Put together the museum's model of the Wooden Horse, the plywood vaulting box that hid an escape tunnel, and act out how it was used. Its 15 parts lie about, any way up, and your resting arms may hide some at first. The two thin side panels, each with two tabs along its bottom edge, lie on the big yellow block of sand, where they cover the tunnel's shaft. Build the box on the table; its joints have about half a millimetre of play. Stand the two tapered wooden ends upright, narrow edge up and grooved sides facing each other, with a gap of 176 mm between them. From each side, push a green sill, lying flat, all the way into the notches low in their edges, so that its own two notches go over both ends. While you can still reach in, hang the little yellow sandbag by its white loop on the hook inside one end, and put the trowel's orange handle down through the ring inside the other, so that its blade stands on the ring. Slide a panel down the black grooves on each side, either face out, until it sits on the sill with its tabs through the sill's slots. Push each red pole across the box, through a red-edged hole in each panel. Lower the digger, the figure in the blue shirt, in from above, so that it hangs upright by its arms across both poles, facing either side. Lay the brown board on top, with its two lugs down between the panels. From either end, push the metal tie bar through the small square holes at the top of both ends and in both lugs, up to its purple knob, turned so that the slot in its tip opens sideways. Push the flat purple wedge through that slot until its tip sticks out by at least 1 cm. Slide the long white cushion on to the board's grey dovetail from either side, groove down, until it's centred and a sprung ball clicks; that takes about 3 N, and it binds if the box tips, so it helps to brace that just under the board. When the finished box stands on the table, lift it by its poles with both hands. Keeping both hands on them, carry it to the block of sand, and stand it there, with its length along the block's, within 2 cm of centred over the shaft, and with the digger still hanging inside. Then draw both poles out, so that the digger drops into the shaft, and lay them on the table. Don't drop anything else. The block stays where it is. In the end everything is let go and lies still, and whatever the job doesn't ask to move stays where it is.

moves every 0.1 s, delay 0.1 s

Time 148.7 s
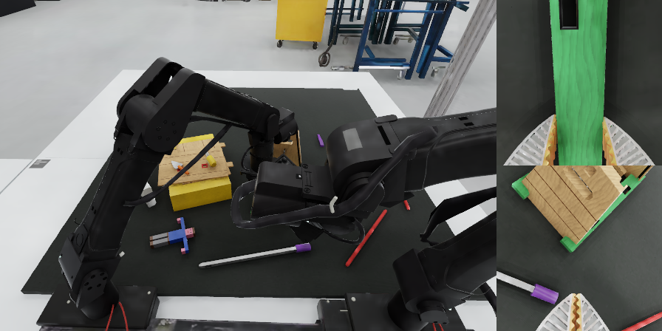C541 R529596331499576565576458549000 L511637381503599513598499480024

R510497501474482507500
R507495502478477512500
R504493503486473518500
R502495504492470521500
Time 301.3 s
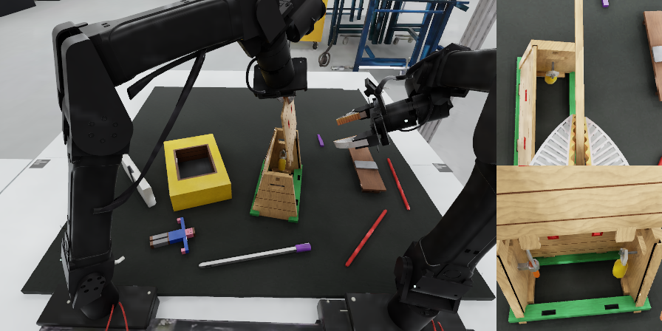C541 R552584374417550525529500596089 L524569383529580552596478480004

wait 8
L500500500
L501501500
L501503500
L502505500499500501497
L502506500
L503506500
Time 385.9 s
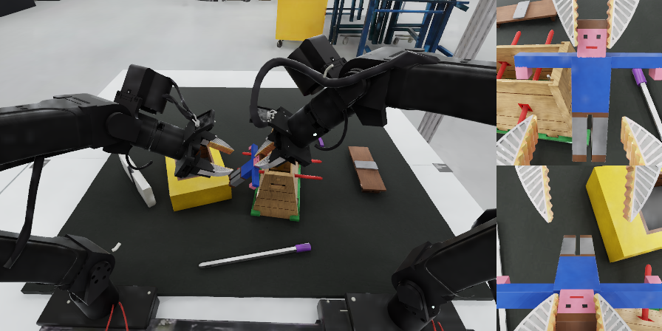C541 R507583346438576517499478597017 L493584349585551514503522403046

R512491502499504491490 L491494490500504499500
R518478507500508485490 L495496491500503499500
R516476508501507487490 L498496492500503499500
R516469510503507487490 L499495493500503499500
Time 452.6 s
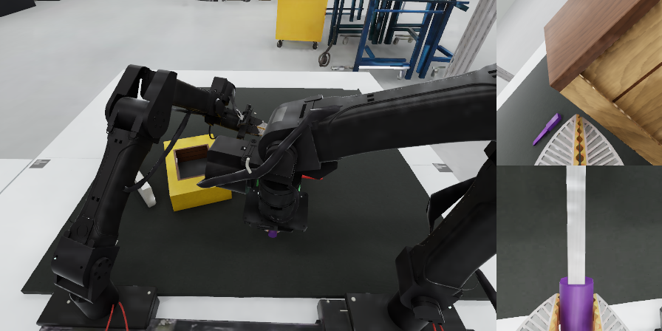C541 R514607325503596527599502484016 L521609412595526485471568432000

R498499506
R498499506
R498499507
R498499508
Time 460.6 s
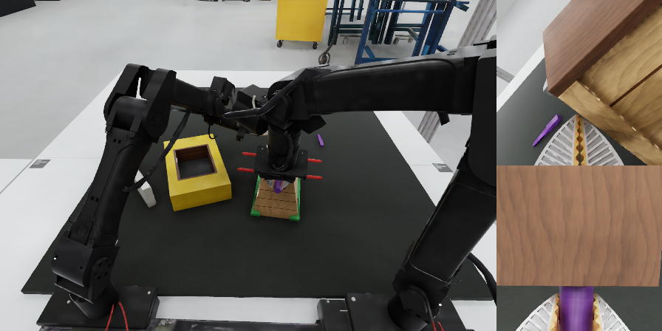C541 R519607354502597524599502484016 L520609411595526485471568433000

R500501504 L500502499
R500501503 L500502499
R500500503 L500502499
R500500503 L500502499
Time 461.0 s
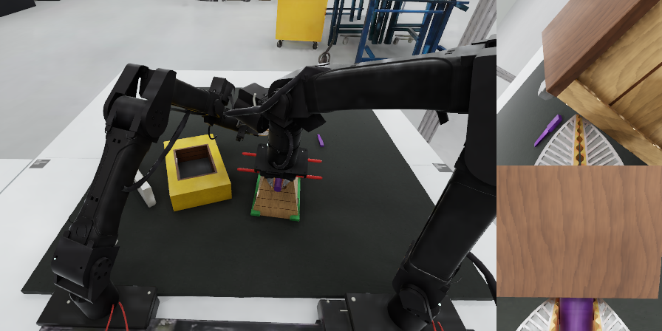C541 R519607354502597524599502484016 L520609411595526485471568433000

R500500503 L500502499
R500501503 L500502499
R500500503 L500502499
R500500503 L500502499
R500500503
R500500503 L500502499
R500500503
R500500503
R500500503
R500500501 L499501501
R499501499500499500500 L498501503
R499501498 L499501506
R499501498 L499500509
R499501498 L499500510
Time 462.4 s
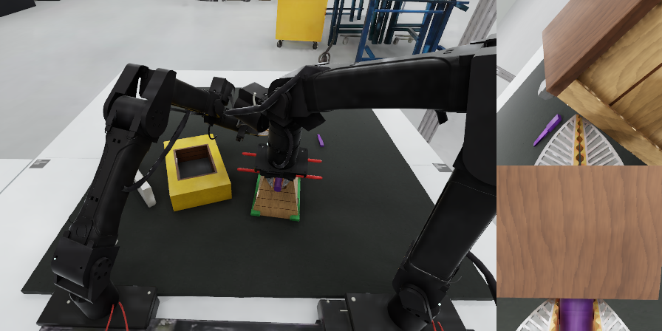C541 R519607354502597523599502485016 L520609411595526485471568432000

R499501498 L499500512
R499501498 L500504512502500499500
R499501498 L500508511
R499501498 L500511509
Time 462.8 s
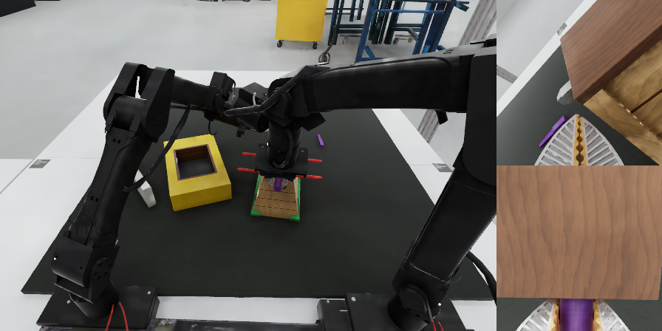C541 R519607354502597523599502485016 L521606412595526485471568432000

R499501498 L499512509
R499501498 L499512509
L500512508
L500512508
L500512506
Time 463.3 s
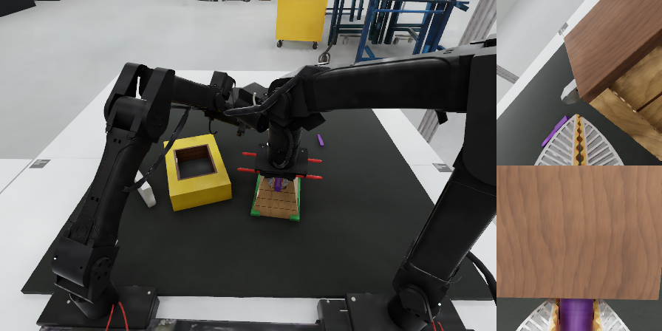C541 R519607354502597523599502485016 L521605413595526485471568433000

L499511503
L499506502
L499500502
L498498502
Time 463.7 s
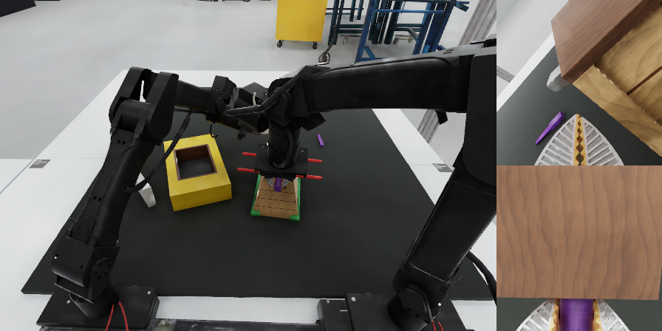C541 R519607354502597523599502485016 L521609414595526485471568433000

L498498501
L498500501
hold
hold
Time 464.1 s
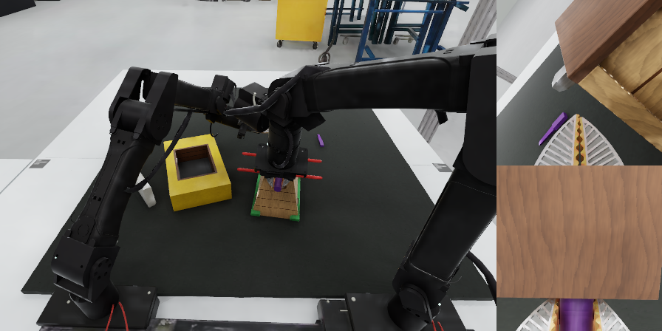C541 R519607354502597523599502485016 L521609414595525485471569433000

hold
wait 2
R502501498499500499518
R503501497499500499518
R504493493498501498511
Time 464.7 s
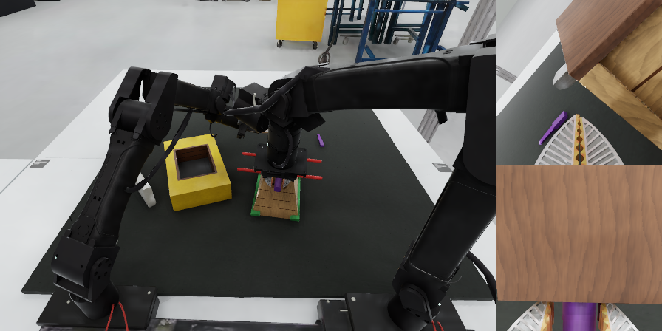C541 R518607355501597524599503486028 L521609414595525485471569433000

R507485489497502497500
R506475487497502497500
R506465486498502497500
R505464489
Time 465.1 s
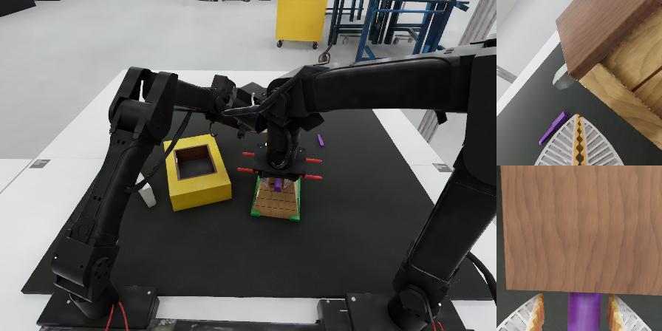C541 R517605354501597523599502487033 L521609414595525485471569433000

R507469489498502498500
R520470499498502498500
R529468510498502498500
R527471510
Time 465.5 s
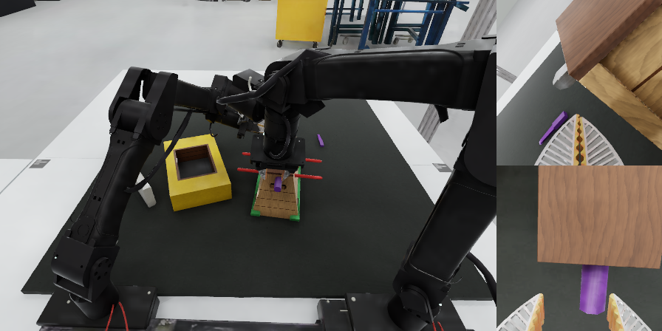C541 R517599354501597524599502489033 L521609414595525485471569433000

R530472517500501499500
R530475519501499499500
R531474525502499500500
R532475531503499500500
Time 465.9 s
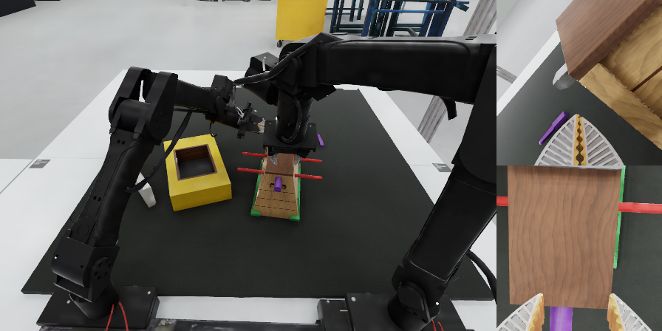C541 R524596362502597525599501489033 L521609414595525485471569433000

R529478533504498501500
R527483534505497501500
R519487526503498501500
R516489529504498501500
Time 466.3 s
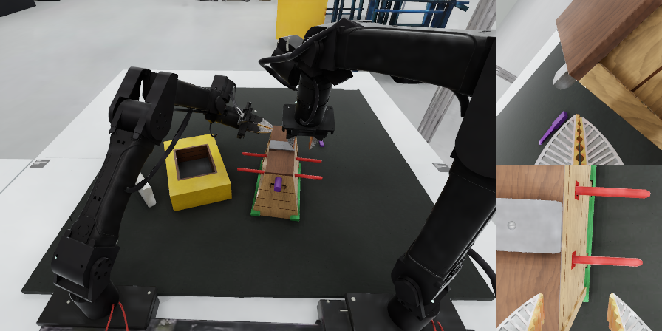C541 R534592372503596529599500489033 L521609414595525485471569433000

R516490534504498501500
R520490540505499502500
R517490532504499502500
R514491532505498503500
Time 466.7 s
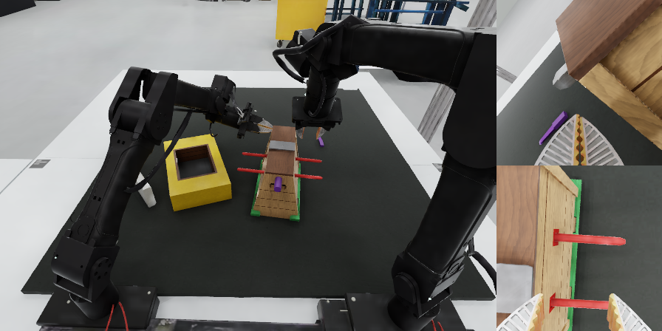C541 R540592382504594533600499490033 L521609414595525485471569433000

R514493534505498503500
R518495542506498503500
R514494534505499503500
R512499532506499503500
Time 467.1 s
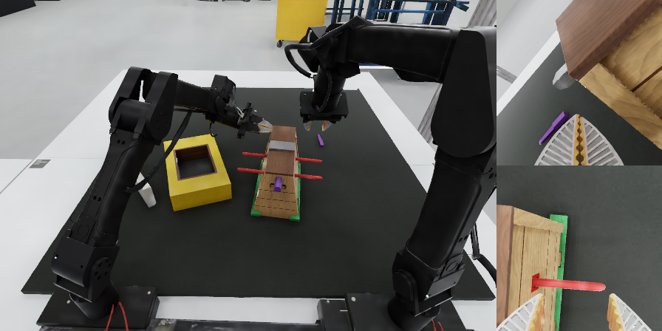C541 R546593392505593537600498492033 L521609414595525485471569433000

R511503533506498504500
R515509538507499504500
R514509530504500504500
R513513528504499503500
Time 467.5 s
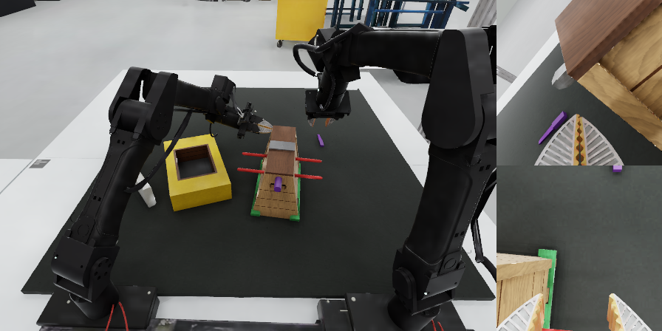C541 R551596402504590543600498493033 L521609414595526485471568433000

R512517528504498503500
R515524531504499503500
R514521524502500503500
R514522524502499503500
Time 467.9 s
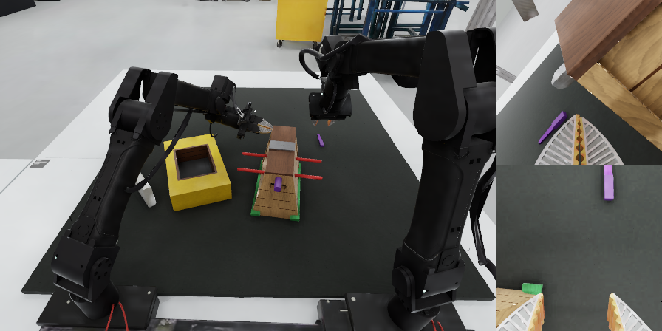C541 R555602410504588547600498494033 L521609414595526485471568433000

R514520527503499503500
R518525531503499503500
R515521524502499503500
R514521525502499504500
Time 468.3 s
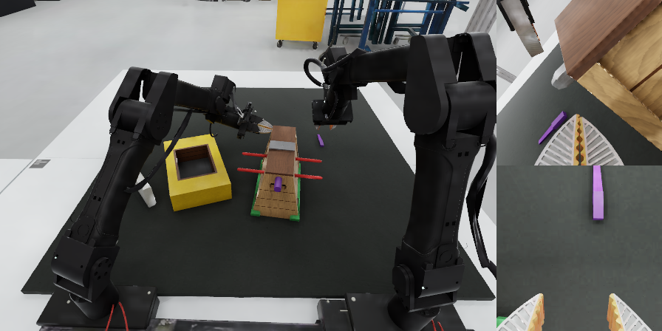C541 R560610418505587548600497495033 L521609414595526485471568433000

R513518527504499504500
R514521529504499504500
R513522528503500504500
R510515526503500504500
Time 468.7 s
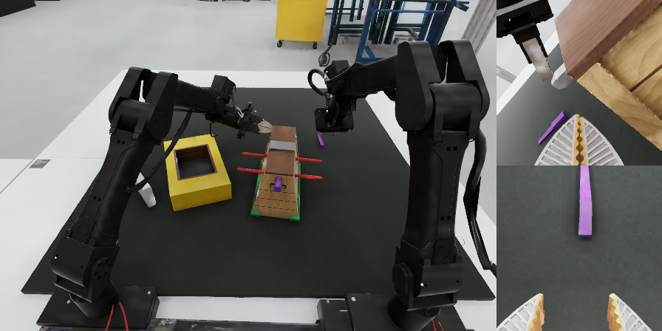C541 R564619423505587549600497496033 L521609414595526485471568433000

R506508525504500504500
R503499522504500504500
R503498519504501504500
R503499517503501505500
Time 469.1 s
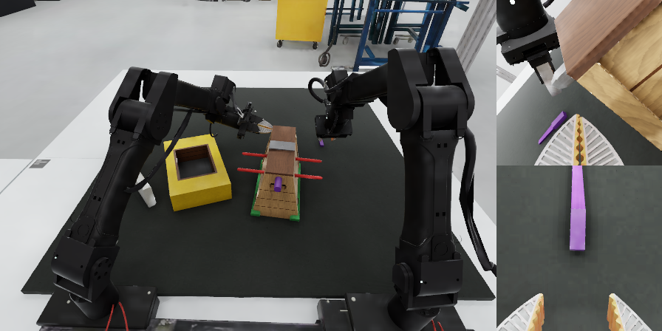C541 R566626427505587549600496497033 L521609414595526485471568433000

R503501515502501505500
R503502514502501505500
R503500514502501504500
R502500513502501504500
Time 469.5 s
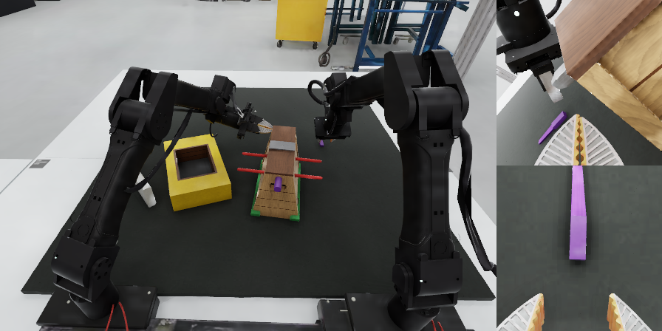C541 R566628429504587549600497497033 L521609414595526485471568433000

R503500513501501504500
R503499512501502504500
R503496511501502504500
R503494509502502504500
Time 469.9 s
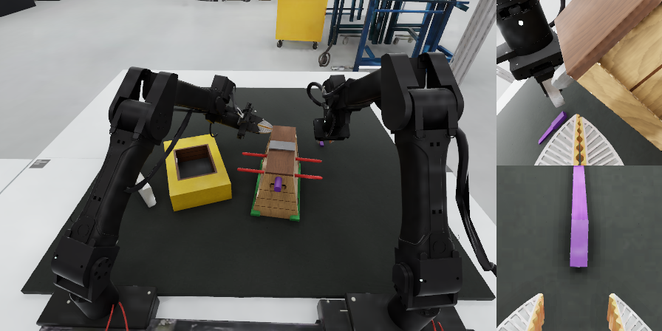C541 R566630430504587549600496497033 L521609414595526485471568433000

R503494509502502504500
R503494509502502504500
R503494508501502504500
R502495507501502504500
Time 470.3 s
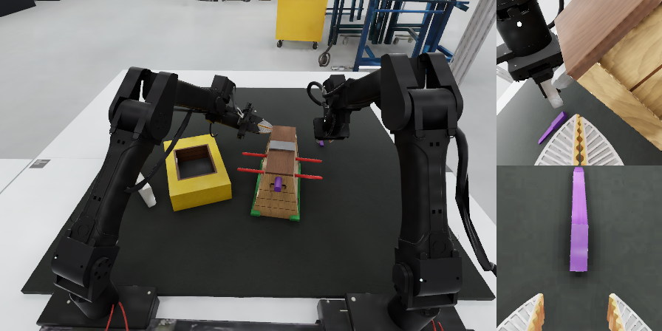C541 R566630431504586550600497497033 L521609414595526485471568433000

R501498503500501503500
R500502498498501503500
R499504497
R499503497
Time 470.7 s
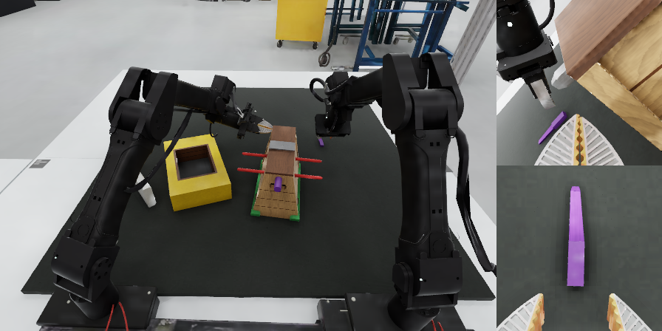C541 R567628433502586551600500497033 L521609414595526485471568433000

R500501497
R500500498
hold
hold
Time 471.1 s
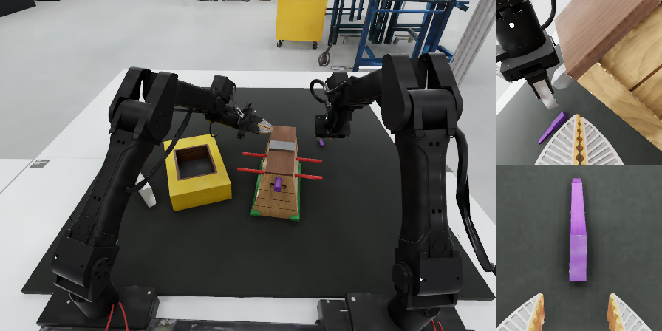C541 R566629432501587550600501496033 L521609414595526485471568433000

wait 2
R501504504
R502508507501501499500
R502514509
R502517509
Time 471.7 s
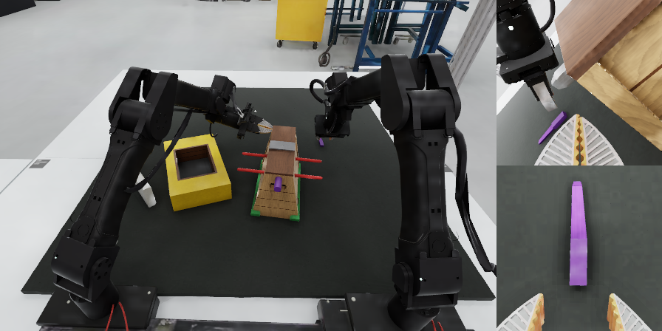C541 R566630433501587549600501496033 L521609414595526485471568433000

R503515511
R503507511503501499500
R502502512504501499500
R502501513504501499500
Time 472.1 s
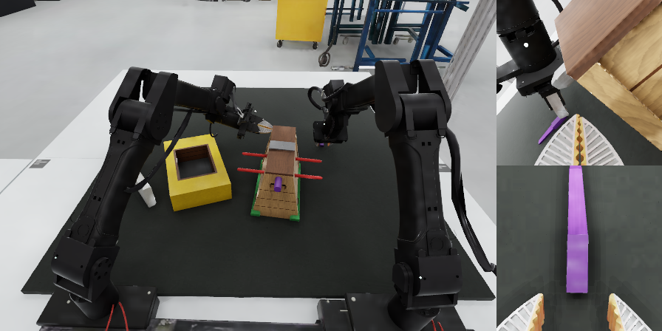C541 R567636434502588547600500496033 L521609414595526485471568433000

R502503513504501499500
R502507511503500499500
R502506508503500499500
R502504508503500499500
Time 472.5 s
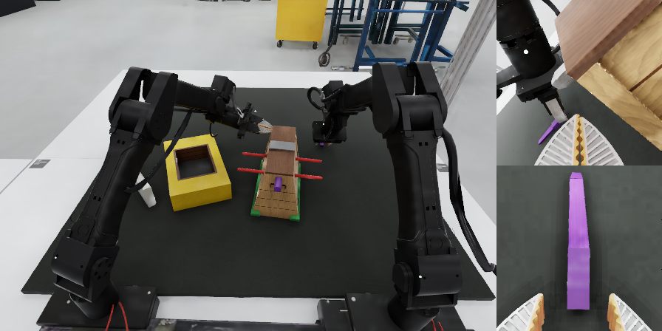C541 R566637436502588547600501495033 L521609414595526485471568433000

R502503509503500499500
R502501509503500499500
R502501508503500499500
R502499506503500499500
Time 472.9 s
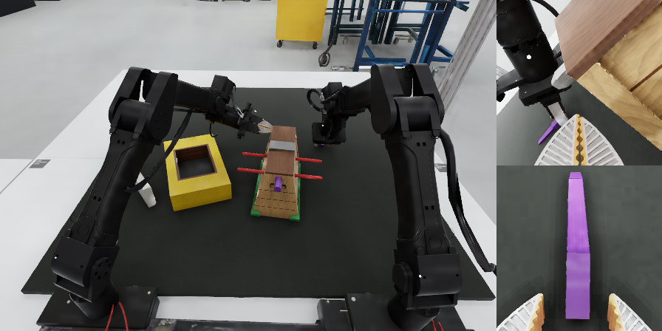C541 R567639436502588547600501495033 L521609414595526485471568433000

R502499506503500499500
R502499506503500499500
R502499506503500499500
R502499505
R501500503
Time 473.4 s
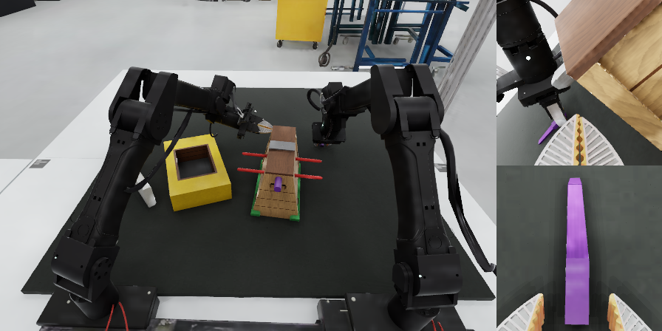C541 R567638437502587549600501495033 L521609414595526485471568433000

hold
hold
hold
R501502498
